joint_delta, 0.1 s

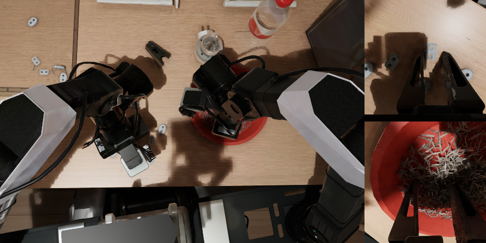R joints 32 112 -48 20 -2 -35, 232 -188 16, -2 1 -100, 92 -39 -2, 33. L joints -48 136 -86 43 -21 111, 183 15 13, -46 -19 -87, -37 93 -1, 21. Camera 149 -19 850, 10 -9 -99, -14 -99 8

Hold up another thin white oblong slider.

R500502501497500500495 L498504504496498502495
